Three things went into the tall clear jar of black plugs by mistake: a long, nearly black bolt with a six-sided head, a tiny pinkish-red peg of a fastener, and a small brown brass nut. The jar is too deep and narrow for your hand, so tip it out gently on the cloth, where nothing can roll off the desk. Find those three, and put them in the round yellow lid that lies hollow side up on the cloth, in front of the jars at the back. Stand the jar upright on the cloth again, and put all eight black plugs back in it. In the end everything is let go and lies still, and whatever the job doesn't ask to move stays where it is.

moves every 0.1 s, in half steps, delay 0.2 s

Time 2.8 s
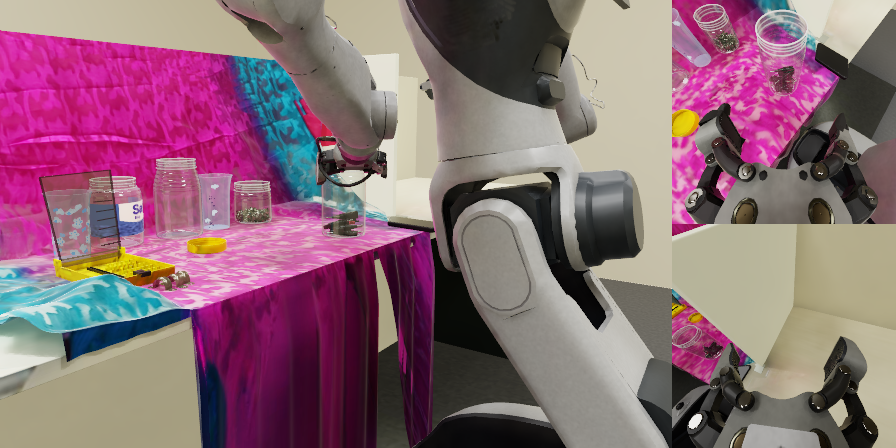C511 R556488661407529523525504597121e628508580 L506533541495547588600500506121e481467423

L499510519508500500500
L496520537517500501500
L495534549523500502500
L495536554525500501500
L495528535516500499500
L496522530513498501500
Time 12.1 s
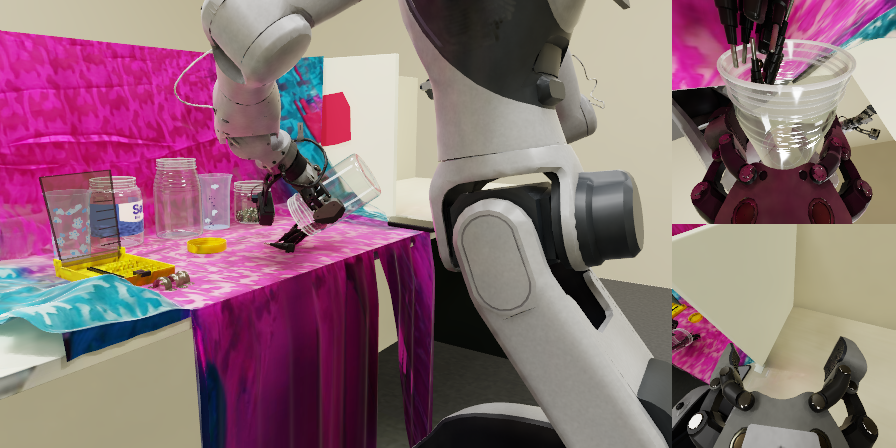C511 R556488661407529523525504597121e628508580 L500549547561558554477449583105e475478441

L476500519494500481490
L480498516495500483490
L477496515494500481490
L475494515494500479490
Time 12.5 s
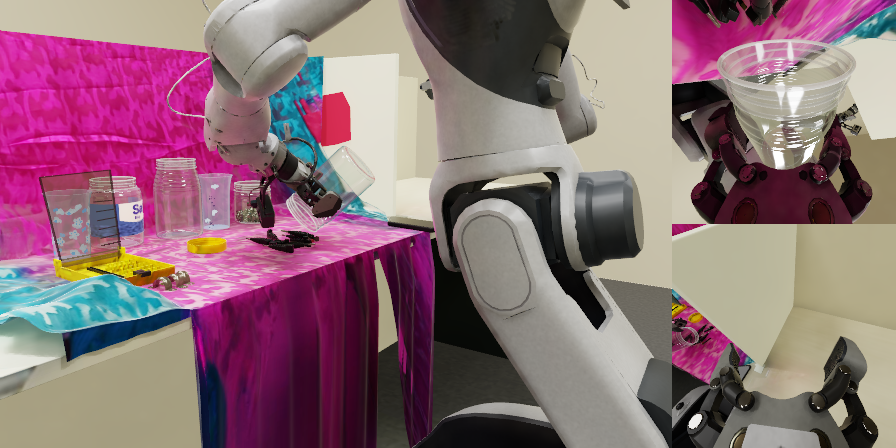C511 R556488661407529523525504597121e628508580 L497547551568551552470454584105e474481449

L475492514494500481490
L481492512496500485490
L484496509496500487490e486490529
L491498505498500492490e487488520
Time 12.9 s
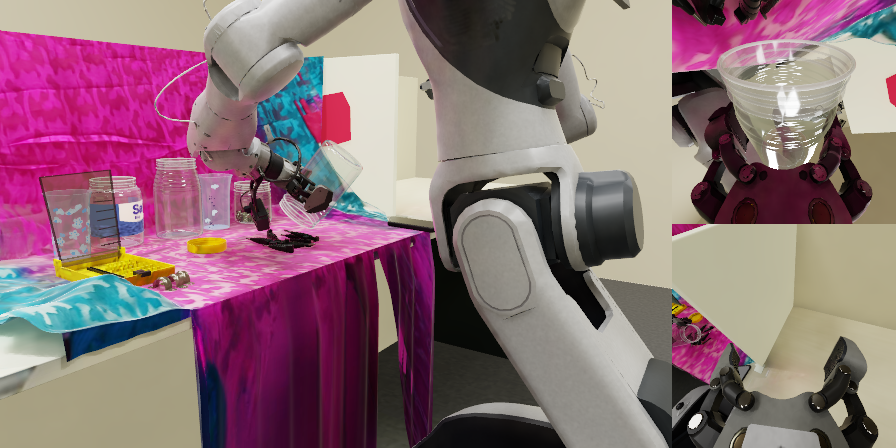C511 R556488661407529523525504597121e628508580 L492544555576541551464462585105e471482457

L492502502496500495490
L493498504498500492490
L491498505497500490490
L489496505495500491490
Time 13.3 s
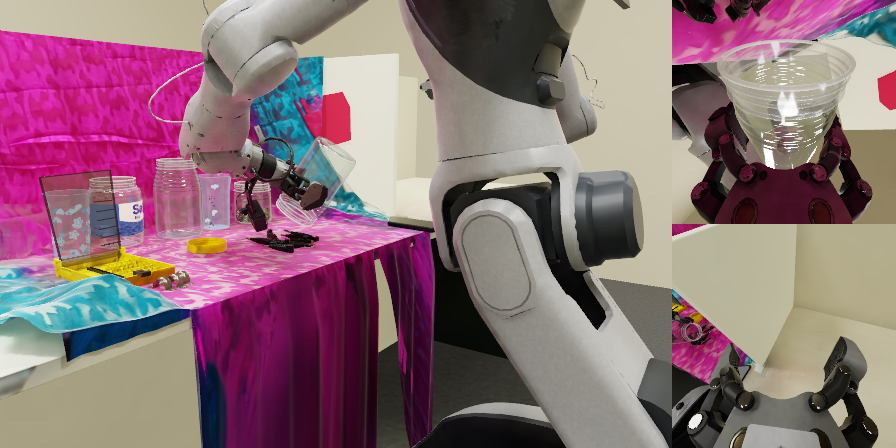C511 R556488661407529523525504597121e628508580 L491543556578536551461465585105e470481461

L493500504496500493490
hold
L501504498e493492504
Le492490502
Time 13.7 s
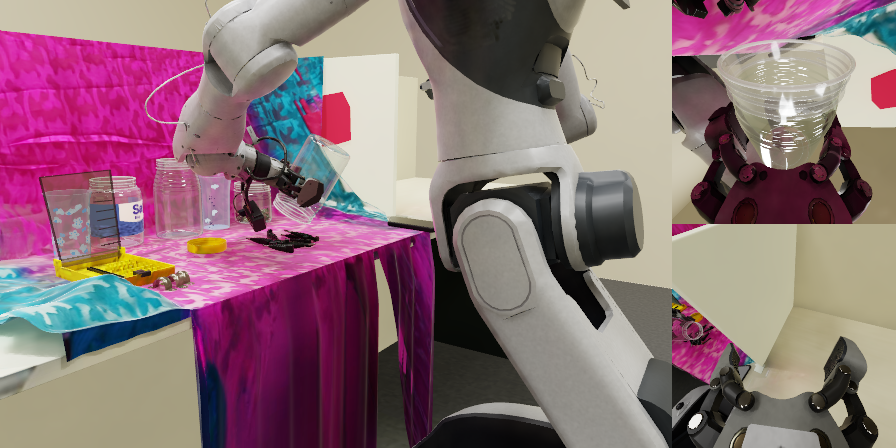C511 R556488661407529523525504597121e628508580 L489542557580533550459468586105e469480464

L499504496
hold
hold
hold
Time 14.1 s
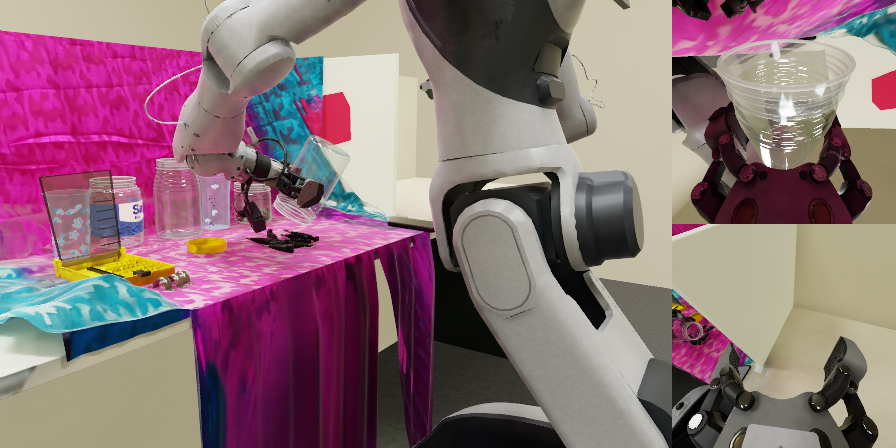C511 R556488661407529523525504597121e628508580 L489542557580533550460469586105e469480465

hold
hold
hold
L503502503506502513490
L507504508513502523490
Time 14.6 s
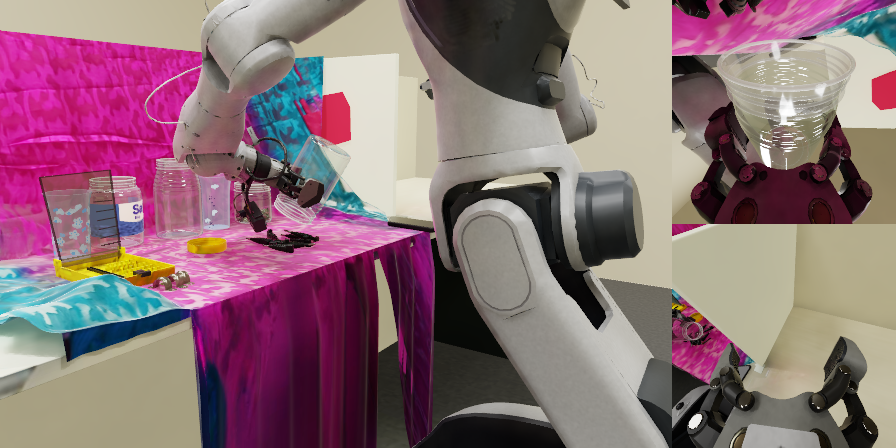C511 R556488661407529523525504597121e628508580 L489542557580533550460469586105e469479465

L512498513517502529490
L514500513517504530490
L514498513519504530490
L514500513519504530490
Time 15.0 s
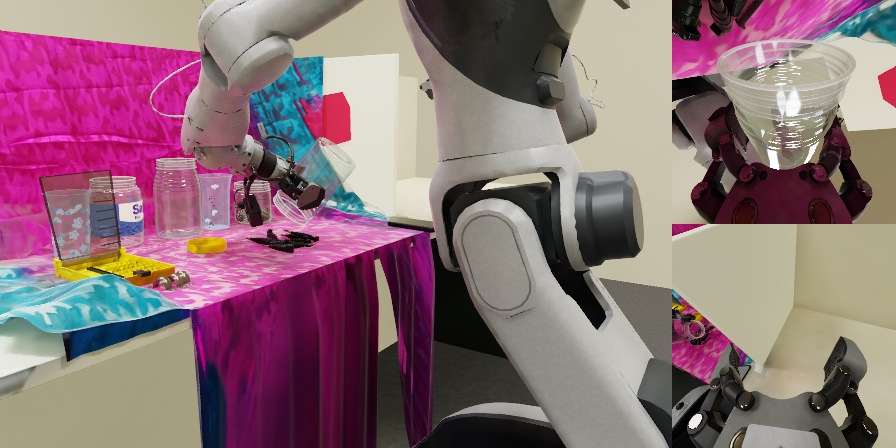C511 R556488661407529523525504597121e628508580 L490543560573544553469452582105e469478460

L515500510518504532490
L514498513518504532490
L514498513519504530490
L514500513517504530490
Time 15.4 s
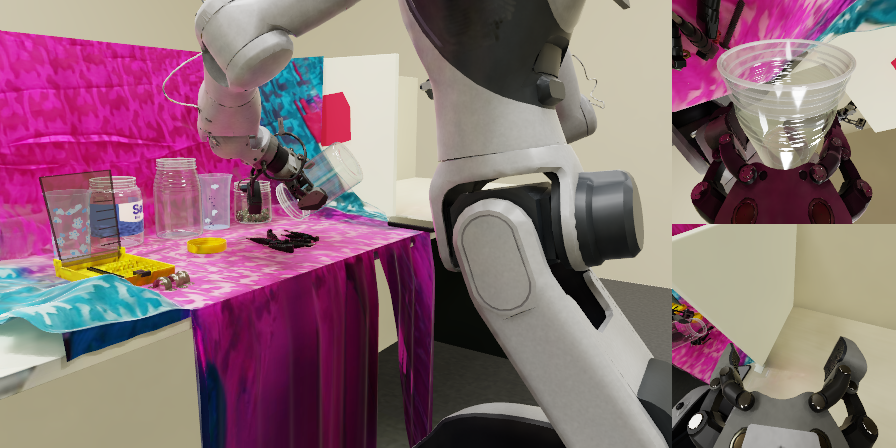C511 R556488661407529523525504597121e628508580 L492544563562553558485436575105e469478455

L515502510517504530490
L516500512519504530490
L517504510517504530490
L517502510517504530490
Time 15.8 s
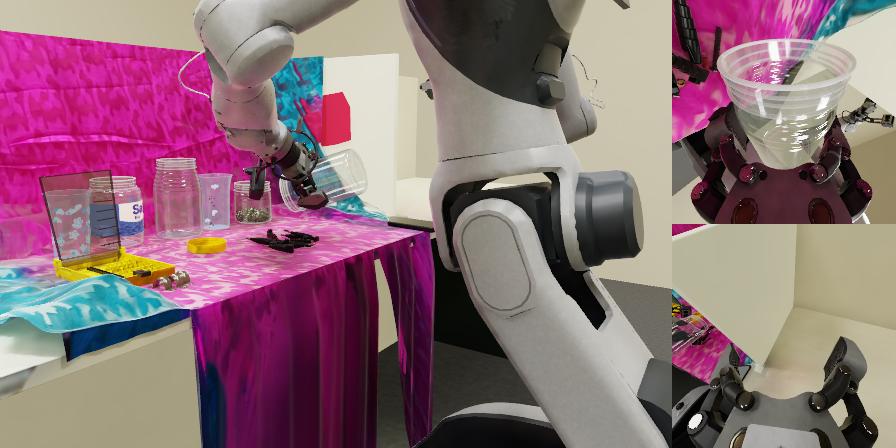C511 R556488661407529523525504597121e628508580 L493544566552558563501426567105e469477452

L519502509517504530490
L517504510515504531490
L519502509517504530490
L518498511517504530490
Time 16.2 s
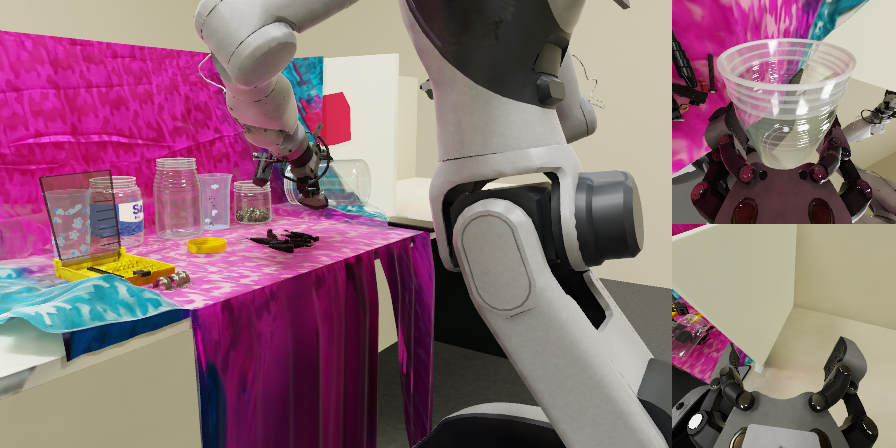C511 R556488661407529523525504597121e628508580 L494544569537560571524420556105e471477449

L519500509517504530490
L518496511517504530490
L519496509517504530490
L518494511517504530490
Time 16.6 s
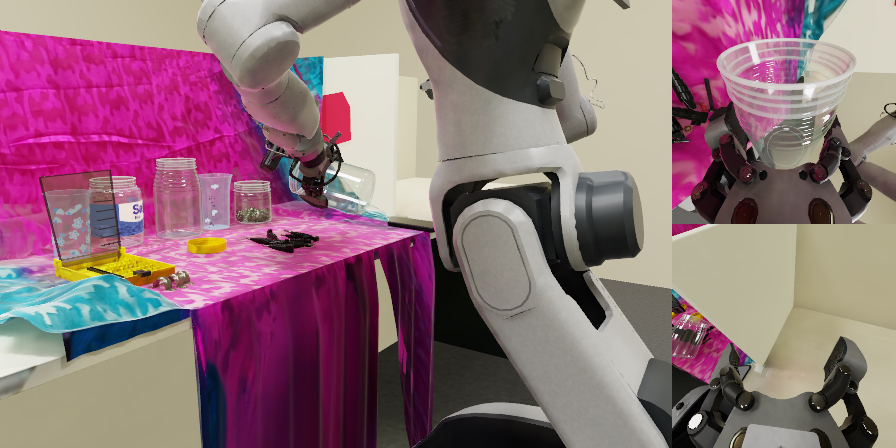C511 R556488661407529523525504597121e628508580 L496543572526558577542421545105e471478448

L522494512517504529490
L520490513517504530490
L520490511517504530490
L520490511517504530490
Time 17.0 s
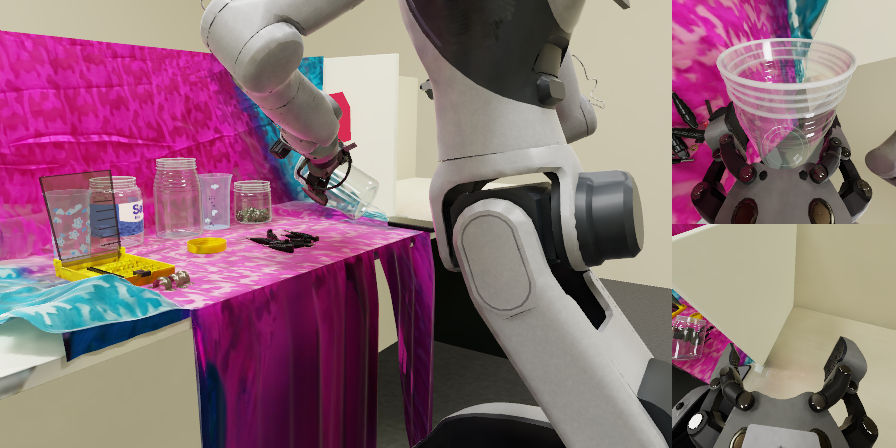C511 R556488661407529523525504597121e628508580 L498541575512551585563430533105e473480449

L520494513515504531490
L520494513517504530490
L520498513517504530490
L517504510515504531490
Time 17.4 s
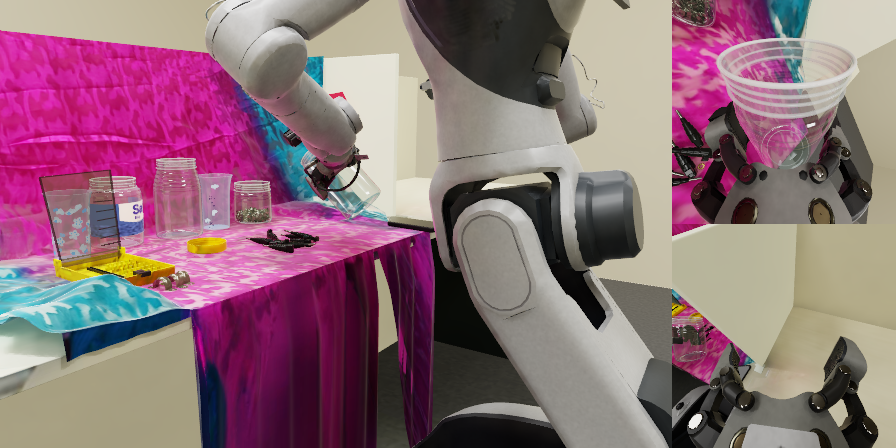C511 R556488661407529523525504597121e628508580 L500538578504543590578442524105e474482450

L518506511517504529490
L516510512517504530490
L515514510514502527490
L513514509511502522490
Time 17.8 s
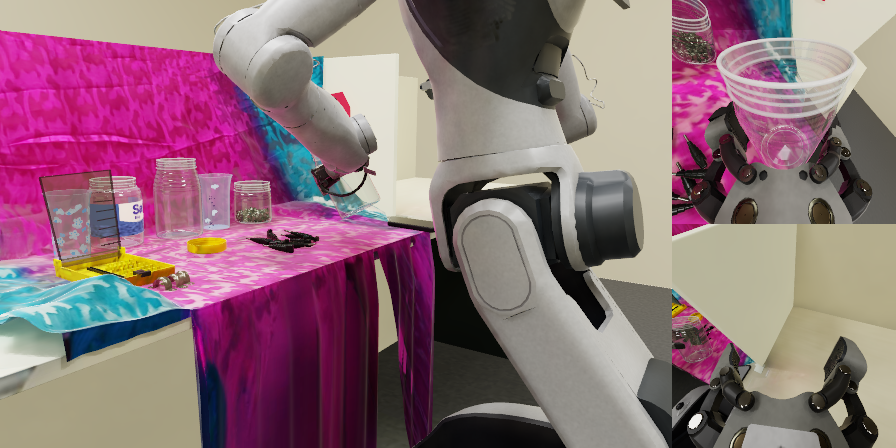C511 R556488661407529523525504597121e628508580 L503537581497529596591462514105e476486454

L513516511512504526490
L513520511515504531490
L515528510514502527490e527530521
L513530509513502523490e528528519
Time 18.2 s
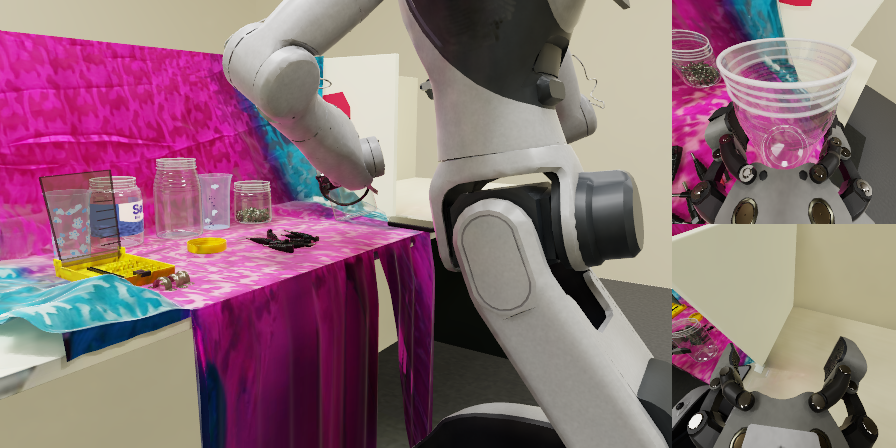C511 R556488661407529523525504597121e628508580 L504539584495520598597477510105e478489458

L509524508509502518490
L505516503505500511490
L507514502504500505490
L507514502504500505490
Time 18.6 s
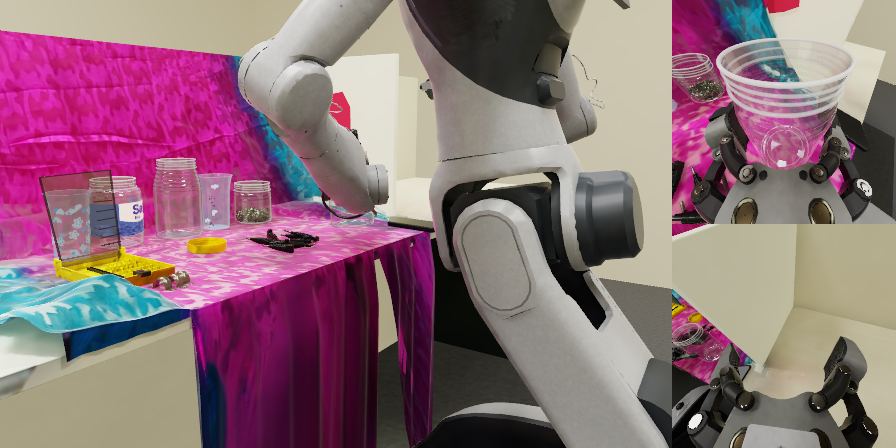C511 R556488661407529523525504597121e628508580 L506543585494510599599492507105e482494462

L505516503502500508490
L507516502502500508490
L507516502504502507490
L506512500504502505490
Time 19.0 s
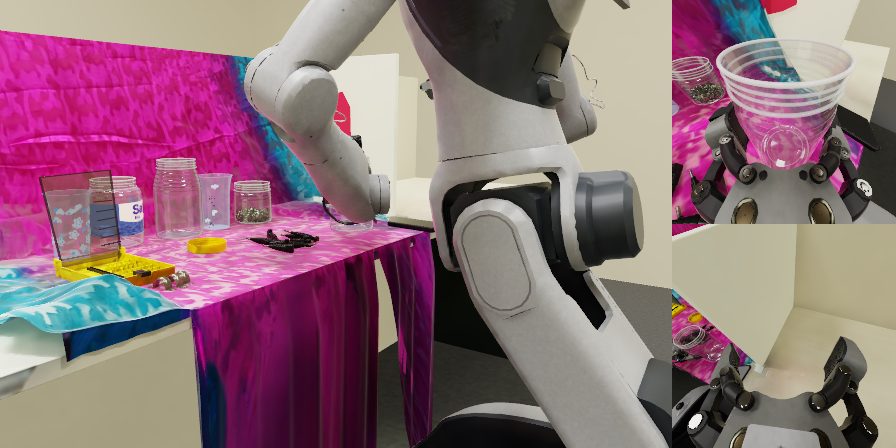C511 R556488661407529523525504597121e628508580 L507545586493507599600497507105e484495464

L504508499501500502517
L504502499500500500517
L502502499500500500513
L502502499
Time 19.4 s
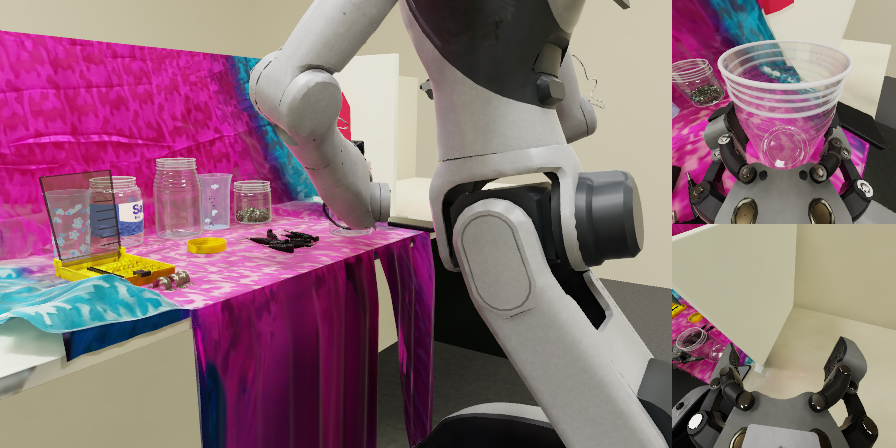C511 R556488661407529523525504597121e628508580 L507547586494505600600499506117e485496465

hold
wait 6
L503494474
L504490449
L505490430496502499500
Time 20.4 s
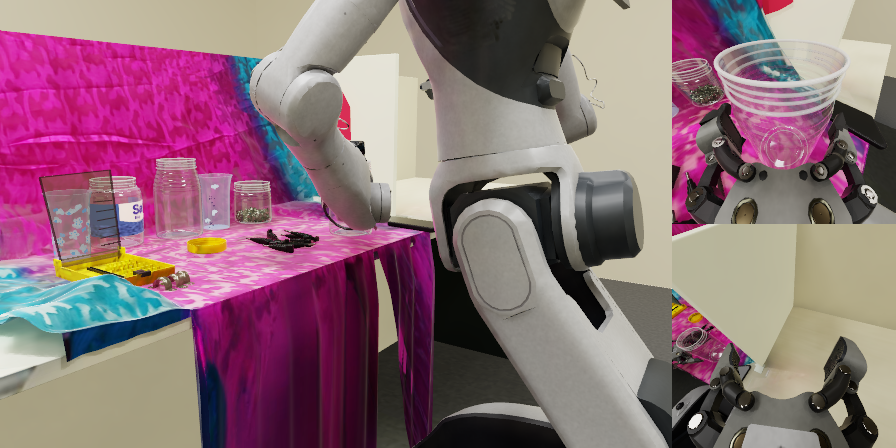C511 R556488661407529523525504597121e628508580 L508546585493505600600500507120e485495462

L506488427494502500500
L504486428494502500500
L506488434485504500500
L503490439476506503500
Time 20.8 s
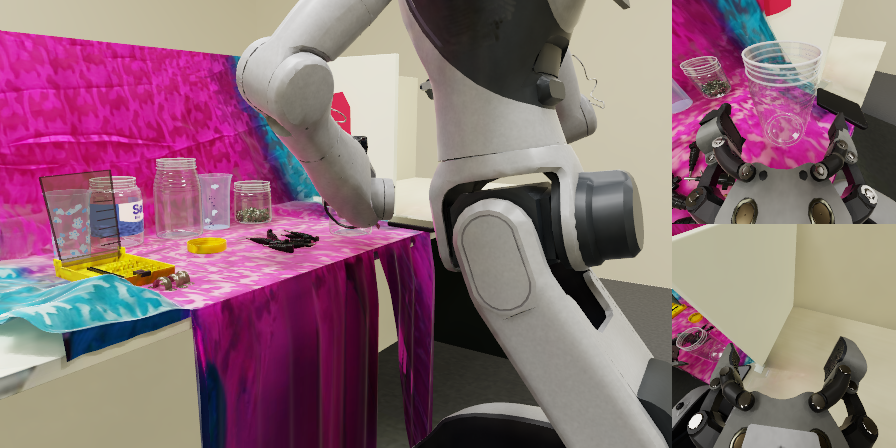C511 R556488661407529523525504597121e628508580 L509544571495508600600500505120e481490453

L498484451476508503500
L495484460478506502500
L482486459474508503500
L468488455468510505500
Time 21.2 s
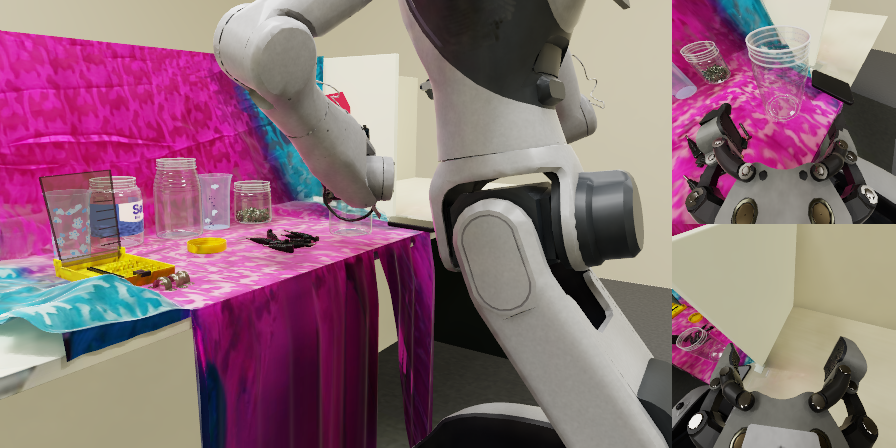C511 R556488661407529523525504597121e628508580 L509543560499526597600502501120e475480443

L445490460468510505500
L436490466472508504500
L444490479481504506500
L446490480481506506500
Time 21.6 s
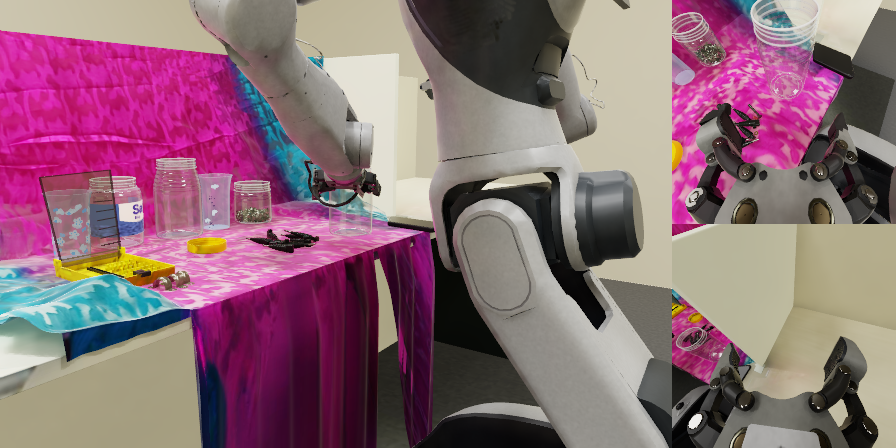C511 R556488661407529523525504597121e628508580 L501543551505548588600503492120e471467437

L440494474474508503500
L443490481481504506500
L443488481483504505500
L440494472474508503500
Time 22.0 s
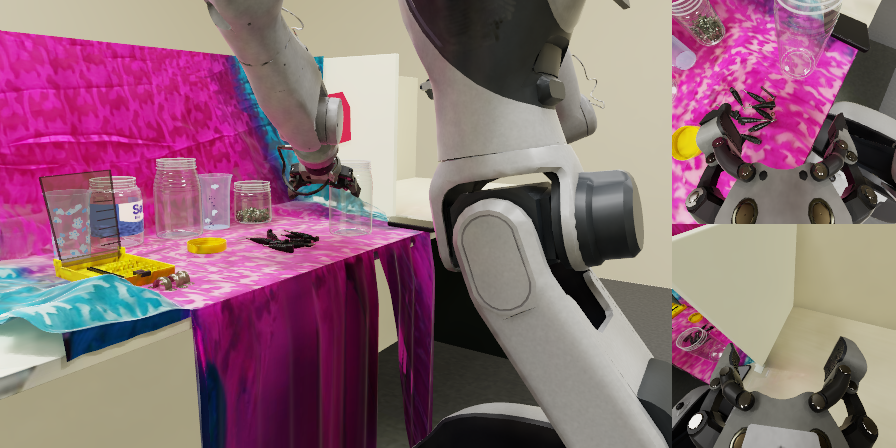C511 R556488661407529523525504597121e628508580 L491543546508561579599504487120e469458433

L441492482481504506500
L441490484483504507500
L438496472474508505500
L441492482481504506500
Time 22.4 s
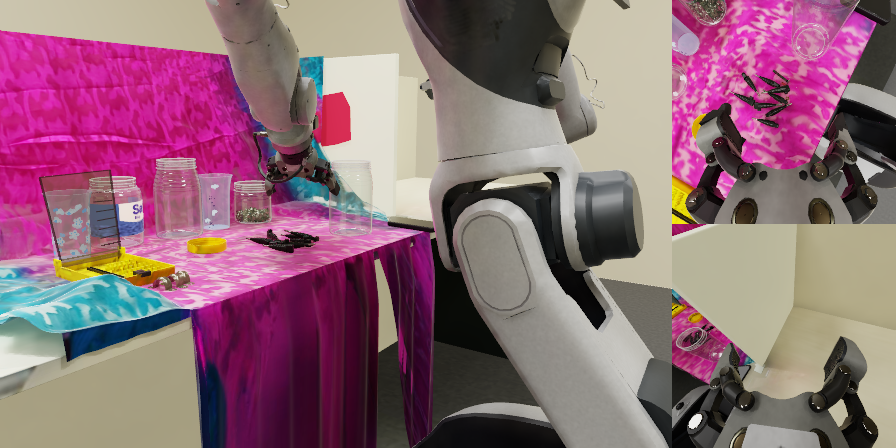C511 R556488661407529523525504597121e628508580 L483543540511574567598502481120e469453431

L446490486485504504500
L455494480480506504500
L449492483483504505500
L464492490488504503500
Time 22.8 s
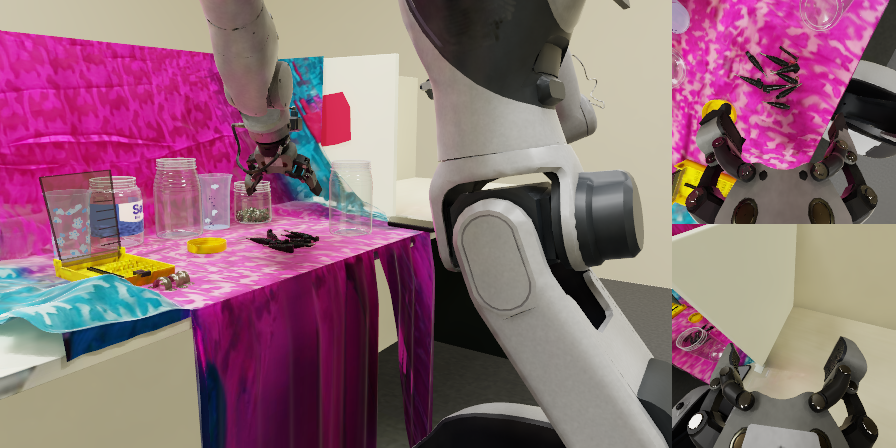C511 R556488661407529523525504597121e628508580 L474544535512582555597501477120e468450431

L469496492490502503500
L476496495492502502500
L478494496494502502500
L482494495494502502500
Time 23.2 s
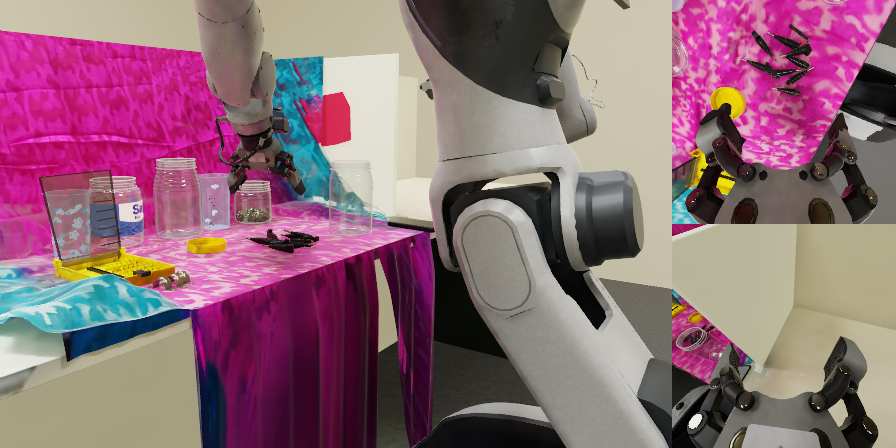C511 R556488661407529523525504597121e628508580 L467544532512588546597500474120e467449433

L482494497494502502500
L485494498494502502500
L482496497494500502500
L487496499
